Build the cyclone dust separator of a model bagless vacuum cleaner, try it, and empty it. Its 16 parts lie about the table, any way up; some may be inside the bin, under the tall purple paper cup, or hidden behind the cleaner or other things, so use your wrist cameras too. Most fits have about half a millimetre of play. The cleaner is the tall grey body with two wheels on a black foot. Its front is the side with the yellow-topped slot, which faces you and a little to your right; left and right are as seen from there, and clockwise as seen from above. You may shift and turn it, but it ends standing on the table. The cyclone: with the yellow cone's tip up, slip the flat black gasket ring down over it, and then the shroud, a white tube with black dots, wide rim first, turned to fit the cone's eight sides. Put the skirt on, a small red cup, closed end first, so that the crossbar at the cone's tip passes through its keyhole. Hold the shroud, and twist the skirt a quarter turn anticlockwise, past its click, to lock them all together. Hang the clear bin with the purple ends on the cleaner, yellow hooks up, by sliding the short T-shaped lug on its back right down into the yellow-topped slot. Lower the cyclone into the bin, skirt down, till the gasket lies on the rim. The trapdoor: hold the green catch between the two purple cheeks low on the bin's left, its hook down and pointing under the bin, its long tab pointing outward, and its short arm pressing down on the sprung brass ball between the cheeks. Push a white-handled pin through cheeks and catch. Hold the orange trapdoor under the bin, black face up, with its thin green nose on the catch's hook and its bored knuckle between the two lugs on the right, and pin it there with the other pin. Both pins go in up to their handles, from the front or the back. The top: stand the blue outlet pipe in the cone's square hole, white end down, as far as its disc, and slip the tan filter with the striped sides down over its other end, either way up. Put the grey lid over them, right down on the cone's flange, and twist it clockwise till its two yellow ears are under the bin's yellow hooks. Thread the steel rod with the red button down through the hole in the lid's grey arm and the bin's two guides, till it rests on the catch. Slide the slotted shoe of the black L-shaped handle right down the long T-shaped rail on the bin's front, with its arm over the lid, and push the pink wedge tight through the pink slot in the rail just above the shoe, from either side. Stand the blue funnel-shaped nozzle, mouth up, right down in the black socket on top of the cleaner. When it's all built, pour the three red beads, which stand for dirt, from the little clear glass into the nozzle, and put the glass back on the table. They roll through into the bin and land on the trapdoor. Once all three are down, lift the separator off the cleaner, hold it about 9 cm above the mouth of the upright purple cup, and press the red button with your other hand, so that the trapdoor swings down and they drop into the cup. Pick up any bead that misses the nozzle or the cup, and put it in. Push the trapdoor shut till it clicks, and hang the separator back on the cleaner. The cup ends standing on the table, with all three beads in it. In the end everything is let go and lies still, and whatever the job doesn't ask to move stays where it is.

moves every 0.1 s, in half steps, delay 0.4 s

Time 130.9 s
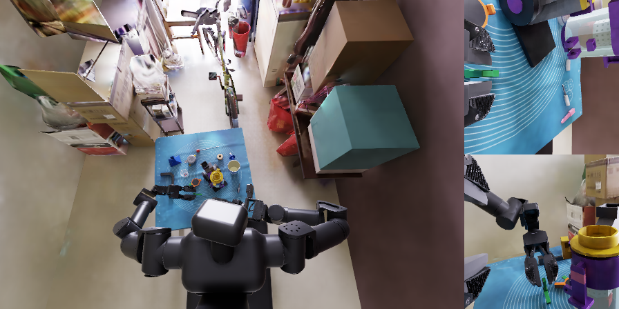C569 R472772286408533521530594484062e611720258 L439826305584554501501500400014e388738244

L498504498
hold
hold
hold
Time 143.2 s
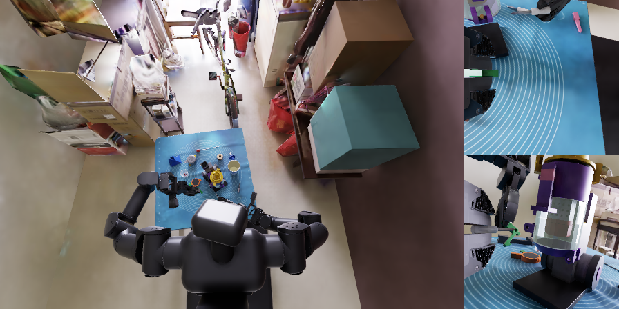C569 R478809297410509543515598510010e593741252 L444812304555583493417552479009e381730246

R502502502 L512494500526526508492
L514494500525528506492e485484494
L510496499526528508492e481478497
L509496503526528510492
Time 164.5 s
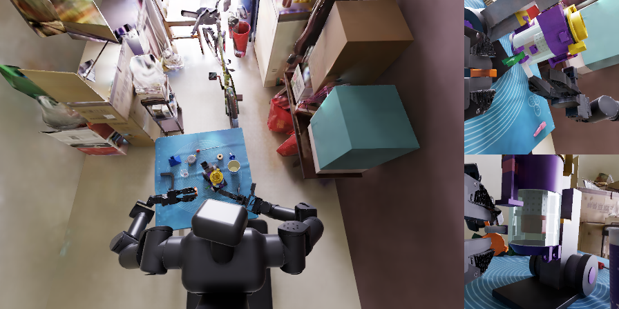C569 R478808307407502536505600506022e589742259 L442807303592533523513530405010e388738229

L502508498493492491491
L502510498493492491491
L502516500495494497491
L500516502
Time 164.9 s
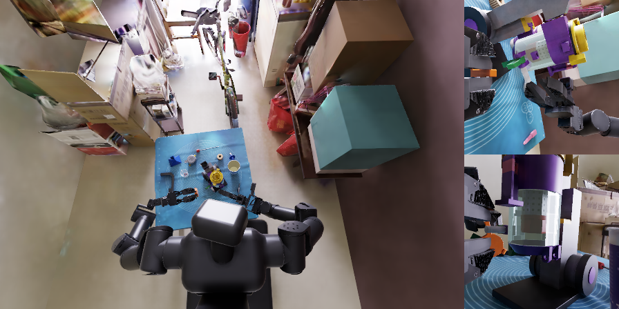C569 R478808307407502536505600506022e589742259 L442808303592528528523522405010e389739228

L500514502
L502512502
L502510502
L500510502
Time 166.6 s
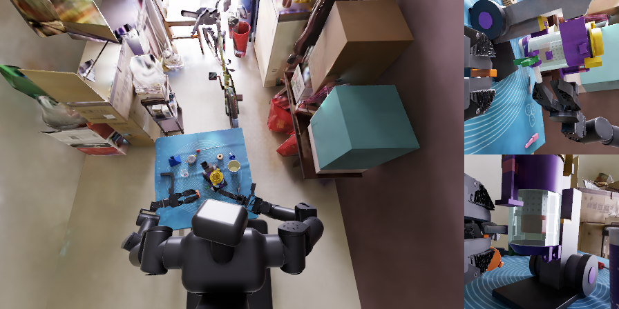C569 R478808307407502536505600506022e589742259 L443816302591525532528517406010e397745232

hold
hold
hold
hold
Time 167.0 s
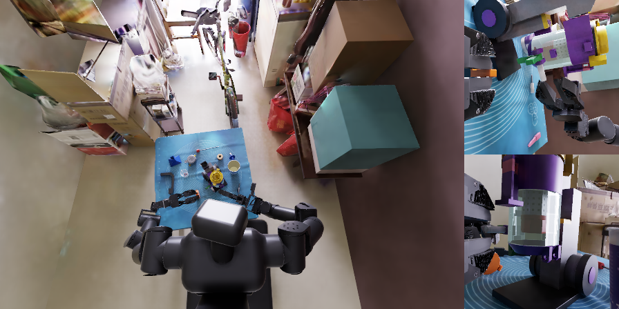C569 R478808307407502536505600506022e589742259 L443817302591525531528518406010e399746234

L498502500502500500514
L498502500502500502514
L500500502500500500512
L500498500500500500506
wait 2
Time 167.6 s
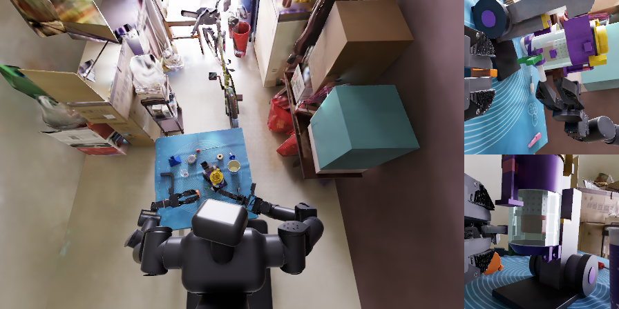C569 R478808307407502536505600506022e589742259 L443818303591525532528518406014e400747235

hold
hold
hold
hold
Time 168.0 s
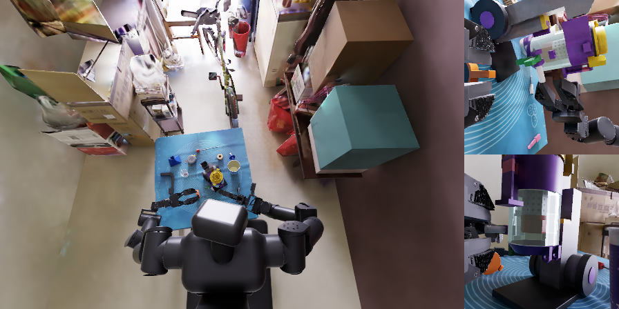C569 R478808307407502536505600506022e589742259 L443817303591525532528519406022e399746234

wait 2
L485496494
L470492488
L453488485
L449486483498500500500
L466492491482494501500
L487498496468488501500
L502498486464490499500
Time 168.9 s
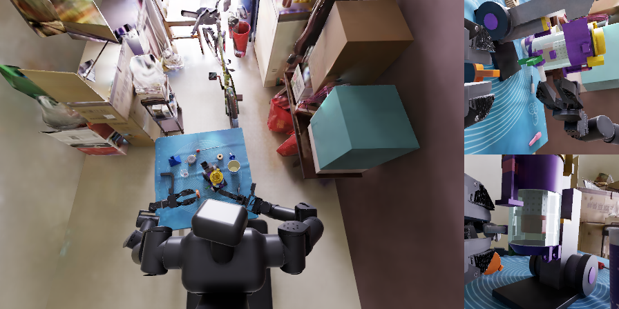C569 R478808307407502536505600506022e589742259 L439816301591525532528518406022e398745233

L504498483461490498500
L502496490463488497500
L503496491465488499500
L505496493465486499500
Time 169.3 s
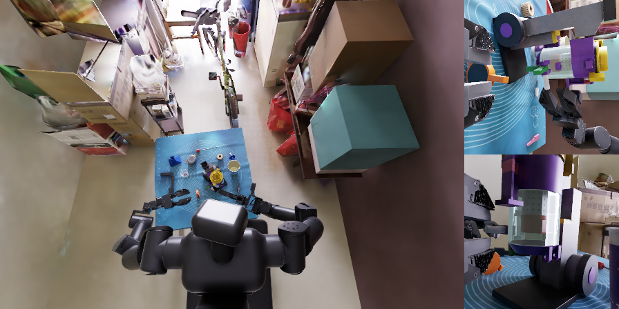C569 R478808307407502536505600506022e589742259 L432815301589531534534504406022e389739227

L503494495465484499500
L503494495465484499500
L503494495465484497500e479466493
L506494497465482497500e483470494
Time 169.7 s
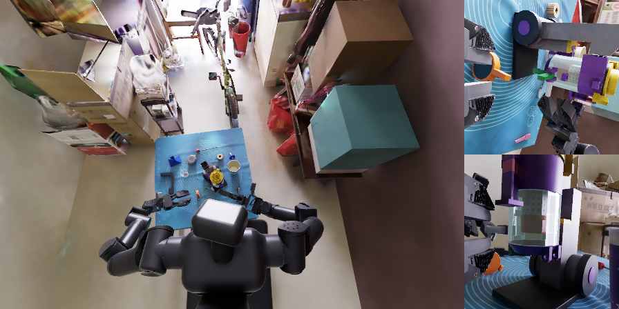C569 R478808307407502536505600506022e589742259 L432815300586539533543479412022e380729222

L504494499467480499500
L504492499467480499500
L506492497467480499500
L506492499469480498500
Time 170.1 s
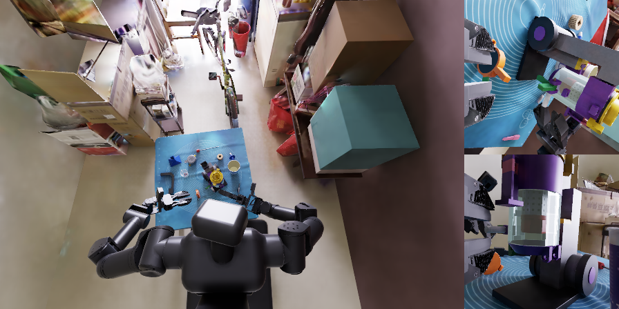C569 R478808307407502536505600506022e589742259 L433814299582547533553458427022e374721221

L506492499469478498500
L506492501469478498500
L508492501469478498500
L507492503469476498500
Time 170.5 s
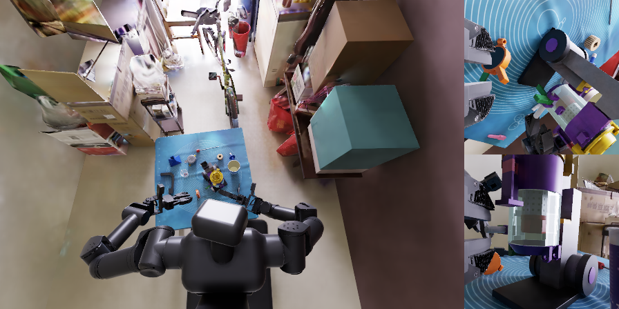C569 R478808307407502536505600506022e589742259 L433813299577555533563442448022e371715222

L507492503471476498500
L506492501473474498500e505506491
L508492501473474498500e506508487
L510492502473472498500
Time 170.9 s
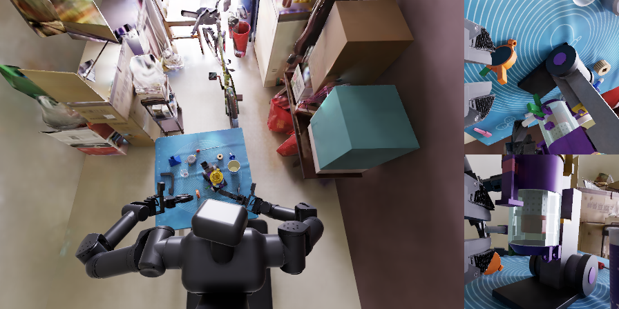C569 R478808307407502536505600506022e589742259 L434813299572562532570433474022e369712223

L509492505473472498500
L509492503473472498500
L509492503474472500500
L510492502475470498500
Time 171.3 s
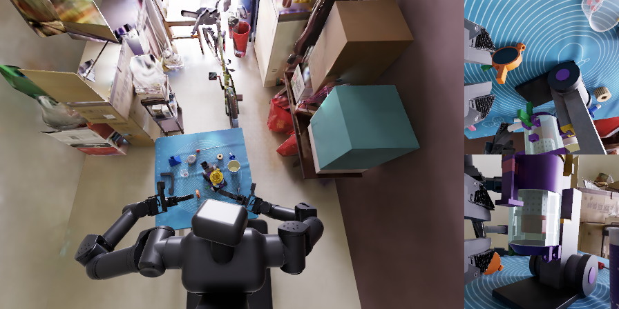C569 R478808307407502536505600506022e589742259 L435812299565569532572431502022e369712222

L511492504477470497500
L509496503478468499500
L509494503478468499500
L510494501477468497500
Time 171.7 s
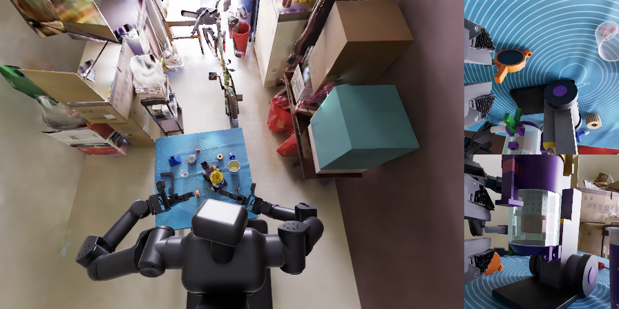C569 R478808307407502536505600506022e589742259 L436811299558575530569434531022e370714220

L509494503480468499500e524526470
L509496503480466499500e528530468
L511494504480464499500
L511496504480466499500
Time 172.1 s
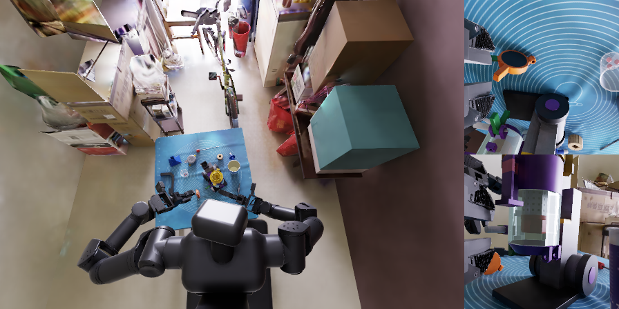C569 R478808307407502536505600506022e589742259 L437810300551581529559442556022e372716216

L512496502482466499500
L510496502484466498500
L512496502484464498500
L511498504484464500500
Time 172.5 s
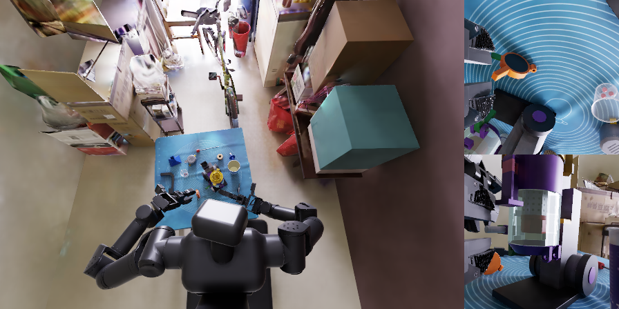C569 R478808307407502536505600506022e589742259 L438810300543586527543453577022e377721211

L511498504484464500500
L511498504486464500500
L511498504486464500500
L511498504488464500500
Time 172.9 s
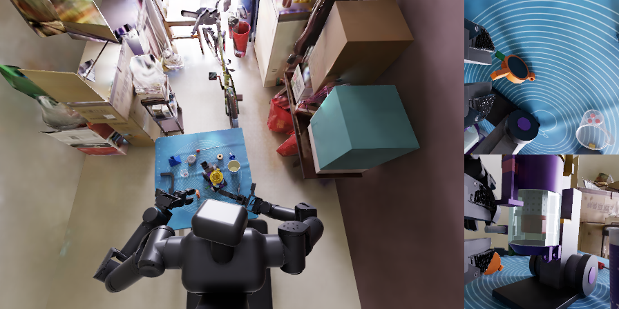C569 R478808307407502536505600506022e589742259 L439810300536590526522465591022e384728207

L511498506488464500500
L510502502488464502500
L509502507490464501500
L511500504494478499500
